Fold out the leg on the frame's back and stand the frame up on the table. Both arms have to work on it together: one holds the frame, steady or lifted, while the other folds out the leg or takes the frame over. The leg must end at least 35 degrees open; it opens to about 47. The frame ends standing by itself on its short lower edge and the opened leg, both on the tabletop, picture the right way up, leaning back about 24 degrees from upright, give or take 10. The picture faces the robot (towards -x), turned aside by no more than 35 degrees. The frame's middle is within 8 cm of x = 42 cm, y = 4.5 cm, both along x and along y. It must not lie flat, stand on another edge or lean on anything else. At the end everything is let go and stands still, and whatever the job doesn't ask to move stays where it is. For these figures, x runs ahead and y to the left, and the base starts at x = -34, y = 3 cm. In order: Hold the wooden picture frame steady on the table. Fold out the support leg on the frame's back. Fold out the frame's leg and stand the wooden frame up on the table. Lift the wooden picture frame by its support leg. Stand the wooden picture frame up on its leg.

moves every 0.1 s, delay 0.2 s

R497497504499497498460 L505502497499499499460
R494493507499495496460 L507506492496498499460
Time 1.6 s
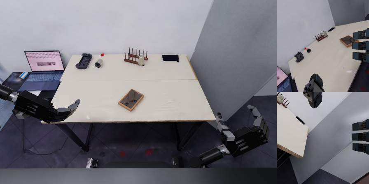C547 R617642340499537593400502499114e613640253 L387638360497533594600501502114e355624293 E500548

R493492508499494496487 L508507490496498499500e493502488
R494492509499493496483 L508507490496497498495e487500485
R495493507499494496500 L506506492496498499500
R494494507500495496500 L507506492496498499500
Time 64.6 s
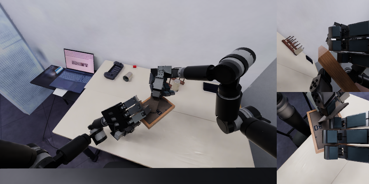C549 R519619343490575434481434428000e591622313 L506634334566537565526407527014e411640278 E500548

R500500500500500500540
R500500499500500500540
R501495503500500500522
R502490507500500500509
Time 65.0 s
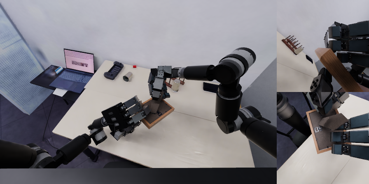C549 R519619343490575434481434428035e591622314 L506634333566538565527408527013e411640278 E500548

R503489508
R503489509
R501493506
R502493506e492498500
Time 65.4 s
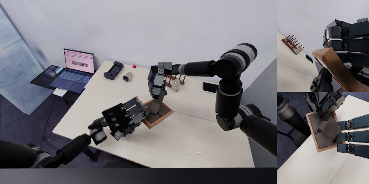C549 R520616345490574434481433428051e590620315 L506634333566538565527408527014e411640278 E500548

R503491508e491496500
R502490508
R502490508
R503490509
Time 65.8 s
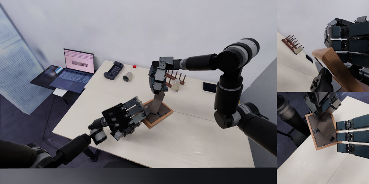C549 R521612348490574434481433428051e588617317 L506634333566538565527408527014e411640278 E500548

R503490509
R507494506e496499499 L500500500501500502500
R512497503500500501500e499504496 L500500500502499503500
R513498502 L500500500502499504500
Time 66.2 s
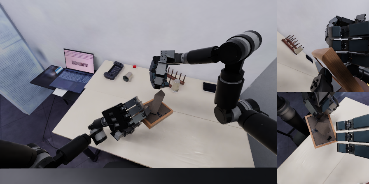C549 R522608352490575434481434428051e587614319 L506634333566538565527408527014e411640278 E500548

R514499502500501501500 L501499501502499504500
R514499503 L501499501503499504500
R514499503 L500500500503499504500
R514499503501500501500 L500500500502499504500
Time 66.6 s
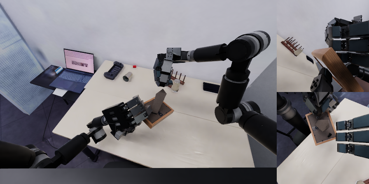C549 R527607353488574434483433428051e588614319 L507632333564538567531408523014e410641277 E500548

R513499502e502504496 L501500500502499504500
R513500502500501502500e501505495 L501500501502499504500
R513501503500502503500 L501500501501499505500
R513502503501502502500 L500499502501498505500
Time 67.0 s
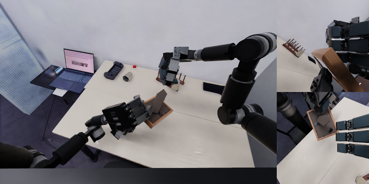C549 R533606355487575435483434427051e592616319 L507632333561539569535409521014e407641276 E500548

R514502504501502502500 L500500501501498505500
R514502503501502503500 L501500501500499505500
R514502503501502503500 L501499502500499504500
R514502503501501502500 L501499502501498504500
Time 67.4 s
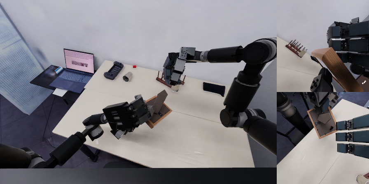C549 R539607356482574436484433427051e595618317 L508632333557543570541411521014e405642274 E500548

R513501503501501502500 L501500501501498504500
R512502503501502503500 L501500501500499505500
R513504503502503504500 L501500502500499505500
R513505503502503505500 L501500503500498505500
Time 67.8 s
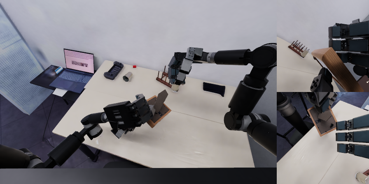C549 R544607357477575437485434427051e599622314 L508632334552546572546414521014e404642274 E500548

R513506503501503505500 L501500502499498506500
R513505503501503504500 L501500502499498506500
R513505503502503504500 L501500502500498505500
R511504502502502504500 L501500502500499504500
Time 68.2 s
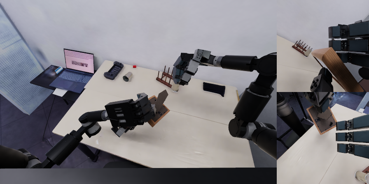C549 R549609358469574440487434426051e604627308 L509632335547551572552418524014e402643273 E500548

R511506502501502504500 L501500502498499505500
R512507503502504505500 L501500503498498506500
R512507503502504506500 L501500503498497506500
R512507503502503506500 L502501503497497506500
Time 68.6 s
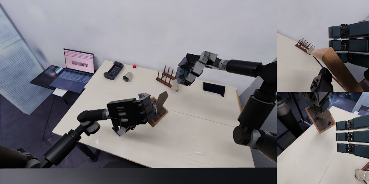C549 R554611360461573444488436424051e608631302 L509633335542556571558423527014e401643273 E500548

R512507503502504505500 L502500503498498506500
R507505501501502503500 L501500502499499504500
R506505501501502504500 L501500503498498503500
R509507503502504506500 L502500504496497505500
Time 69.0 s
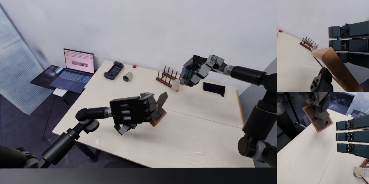C549 R560614361453571448488437423051e611636292 L510634336535562570563429531014e400643274 E500548

R511509503502504507500e507510469 L502500504496497506500
R511509502503504507500e507509469 L502500505496497506500
R509507501502503505500 L502500504497498504500
R507507502501503505500 L502501504497498504500e505499502
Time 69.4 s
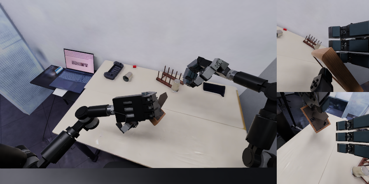C549 R564616363444569454490439421051e613640282 L511634338527569567567437538014e400642276 E500548

R509509503502504507500 L502502504494497505500
R510510502503505508500 L502502505494496505500
R509509502503505508500 L503501505495496505500
R505506501501503505500 L501500503497498503500
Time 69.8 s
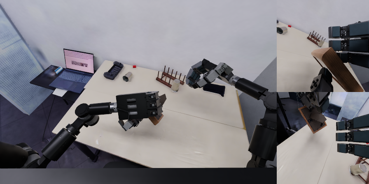C549 R568620364435565460491441420051e613642272 L512636339519576562571445545014e400642278 E500548

R505506501501503505500 L501500504497498502500
R508509503503504507500 L502502504494497503500
R508510503503505508500 L502502505493496504500
R507509502502504508500 L502502505494496504500
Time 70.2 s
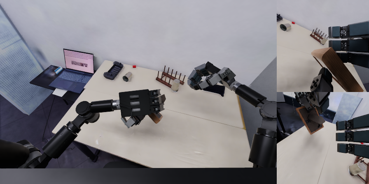C549 R571622365427560466492444418051e610644263 L513637340514581556571453551014e401641280 E500548

R508509502502504508500 L503502505494496503500
R508510503503505508500 L503502505493495503500
R507510503503505509500 L503503506493495504500
R506507502502504508500e494499486 L502502505495496503500
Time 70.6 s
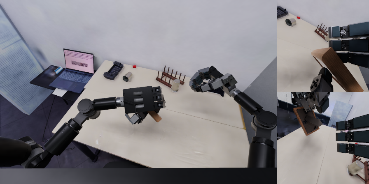C549 R574627367419552473493446416051e606644254 L514639342506588547571463560014e403640283 E500548

R503503500501502504500e500499492 L503504507492494503500
L505508508487492504500
L503503506493495503500
L503503506494495503500
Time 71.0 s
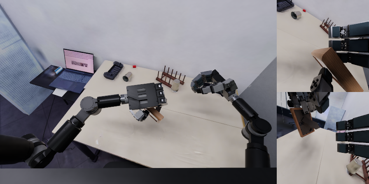C549 R577630368413546479493447415051e603644250 L516641344498594534567476570014e406638285 E500548

L504507507488492503500
L503504506493494502500
L503504507494494502500
L504508507489492503500
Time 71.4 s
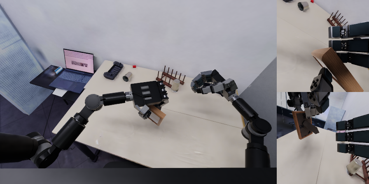C549 R577630368413546479493447415051e603644250 L517645346490597520562490578014e411637287 E500548

L503504506493494502500
L503504506493494502500
L504508507489492503500
L502505506493494502500
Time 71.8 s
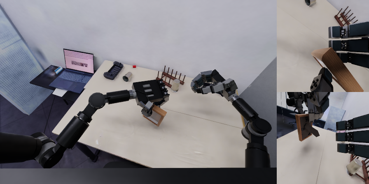C549 R577630368413546479493447415051e603644250 L519648348485599507555503584014e417635287 E500548

L503504505493494502500e517495495
L505508507489491502500e523492495
L503506506492493502500
L502505505493494502500
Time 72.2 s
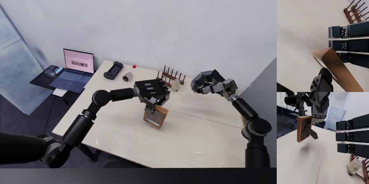C549 R577630368414546479493447415051e603644250 L521651350482598490546517587014e424633286 E500548

L504507507491492502500
L503506506492493502500
L502504506493494502500
L503505506493494502500e505493507
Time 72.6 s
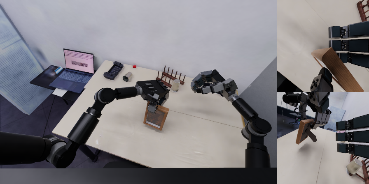C549 R577630368414546479493447415051e603644250 L522655352479595475536531588014e431630286 E500548

L503505506494494501500e503494508
L501504506495495501500
L501503506495495502500
L502503505496495502500
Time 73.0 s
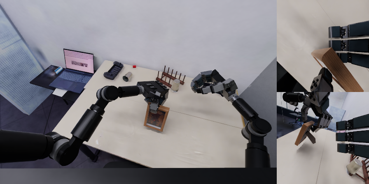C549 R577630368414546479493447415051e603644250 L523658354479591464528541587014e434627288 E500548

L502503505496496501500e500496507
L501502505496496500500e499496508
L500502505497496501500
L501502504497497501500
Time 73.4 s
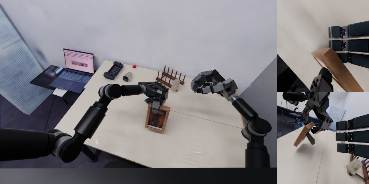C549 R577630368413546479493447415051e603644250 L525660354480587455522549584014e437624289 E500548

L501500504
L501500504499498500500
L501501504498497500500
L501500503498497500500
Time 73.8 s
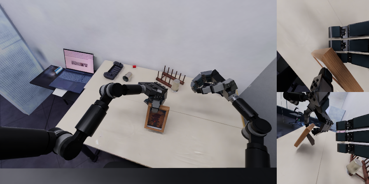C549 R577630368414546479493447415051e603644250 L524662356479585451518552583014e438623291 E500548

L500500504498497500500
L500500504498498501500
L500500503499498501500
L501500503499498500500
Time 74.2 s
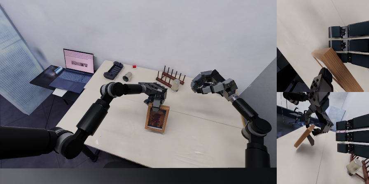C549 R577630368414546479493447415051e603644250 L525663356480583447515556582014e439621291 E500548

L501501504498498500500
L500500504e507496498
L500499504499497500500e507496497
L501500503498497500500
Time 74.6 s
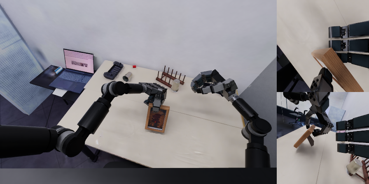C549 R577630368414546479493447415051e603644250 L525664357480581445513558580014e440619292 E500548

L500501503499498500500
L501500503499498500500
L501500503
L500499504
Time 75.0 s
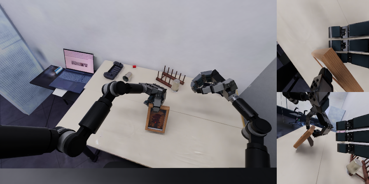C549 R577630368414546479493447415051e603644250 L525665357481579442511561579014e442618292 E500548

L499498503
L499498503
L500499503
L500499503
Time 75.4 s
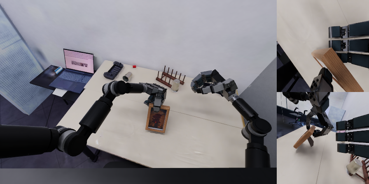C549 R577630368414546479493447415051e603644250 L526665357481579441511561579014e442618292 E500548

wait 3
L500502501504499498500
L501504503508499497500
L501504501504500498500
L500504500502500499500
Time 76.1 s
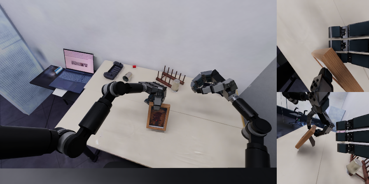C549 R577630368414546479493447415051e603644250 L526663359484582446511556582014e442619291 E500548

L500505501
L500505501502500499500
L500504501
L500505500501500499500
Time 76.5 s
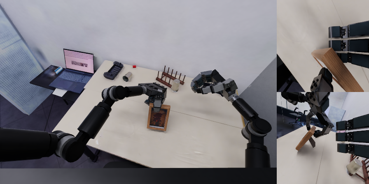C549 R577630368414546479493447415051e603644250 L527666359485584449512553584014e440622289 E500548

L500504500
L500504500501500500500
L500503500502500500500
L500503500
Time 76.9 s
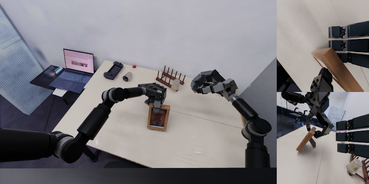C549 R577630368414546479493447415051e603644250 L527667359486586450513551585014e439623288 E500548

L500503500
L500502501501500499500
L500502500
L500502500
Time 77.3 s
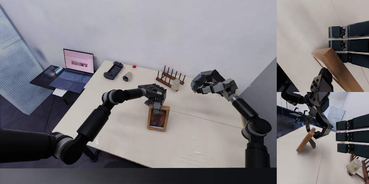C549 R577630368414546479493447415051e603644250 L527668359486586452513550586014e439624287 E500548

L500503500
L500502500
L500502500
L500502500
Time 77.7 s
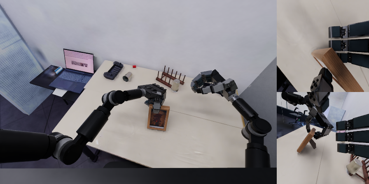C549 R577630368414546479493447415051e603644250 L527669359487587452513549586014e438624287 E500548

L500502500
L500502500
hold
hold
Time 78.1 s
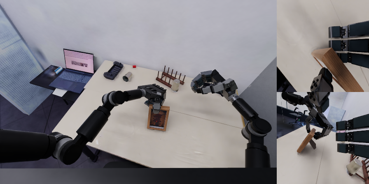C549 R577630368414546479493447415051e603644250 L527670359487587452513549586014e438624287 E500548

hold
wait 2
L500500500500500500540
L500500499500500500540
L500499499500500500518
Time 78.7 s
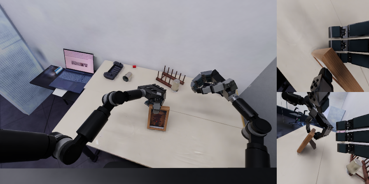C549 R577630368414546479493447415051e603644250 L527670359487587452513549586028e438624287 E500548

L500498499500500500507
L500492501
L500488502
L500487503
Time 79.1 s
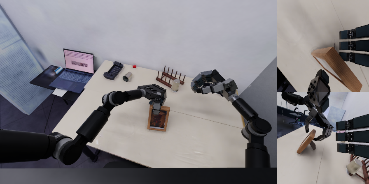C549 R577630368414546479493447415051e603644250 L527670359488587452513549586061e438624287 E500548

L500492502
L501491502
L501488502
L500486503
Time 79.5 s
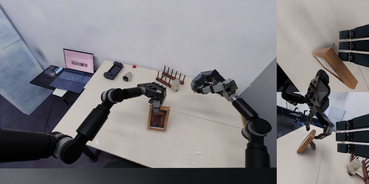C549 R577630368414546479493447415051e603644250 L526666360487587452513550586061e438623288 E500548

L500486502
L500486502
L500491502
L497492500
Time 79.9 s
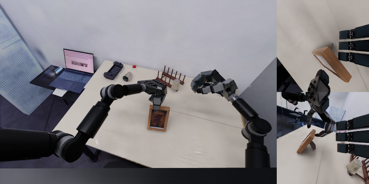C549 R577630368414546479493447415051e603644250 L526661361487587452513550586061e440622289 E500548

L494490499
L493488500
L492489499
L492489499
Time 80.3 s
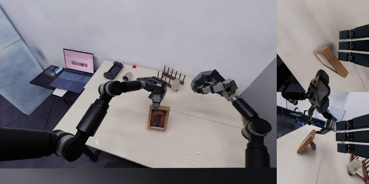C549 R577630368414546479493447415051e603644250 L525655361487587452513549586061e440621289 E500548

L495492500
L493495499
L489494499
L488494499e501502496
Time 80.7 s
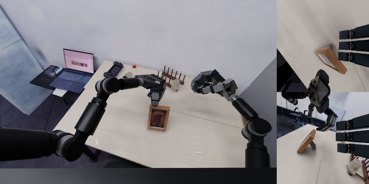C549 R577630368414546479493447415051e603644250 L523651361488587452514549586061e440622289 E500548

L489496499e501502495
L491496498
L492496499
L494497499
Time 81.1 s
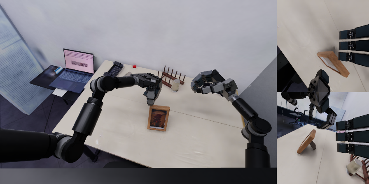C549 R577630368414546479493447415051e603644250 L517649361487587452513549586061e439623288 E500548

L494497499
L493498499
L494498499
L494498499
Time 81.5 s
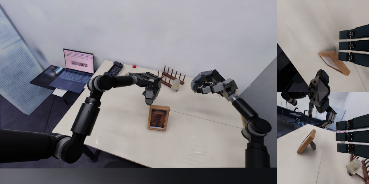C549 R577630368414546479493447415051e603644250 L515647361487587453513549586061e439623288 E500548

L495499499
L495499500
L495499500
L496499499
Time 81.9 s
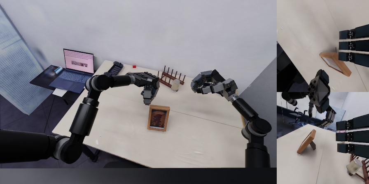C549 R577630368414546479493447415051e603644250 L513647360487587453513549586061e438624288 E500548

L497499499
L497499500
L497499500
L497499499
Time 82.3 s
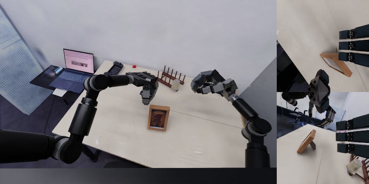C549 R577630368414546479493447415051e603644250 L511646360487587453513549586061e437625288 E500548

L498499499
L498500499
L497500499
L497499499
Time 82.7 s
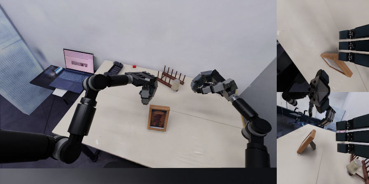C549 R577630368414546479493447415051e603644250 L510646360487587453513549586061e437625288 E500548

L498499500e504499497
L498499500e504499497
L498499499
L497500499
